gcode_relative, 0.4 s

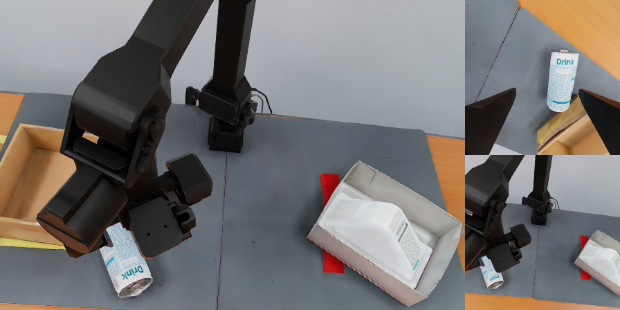R 244 -108 109, -1 -1 -100, 56 -83 0, 85. Camera 492 -17 648, -58 4 -82, -6 99 9

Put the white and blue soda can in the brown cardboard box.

G91 G1 X4.5 Y-25.3 Z-19.8 A0.1 B0.1 C-1.5 S86.0
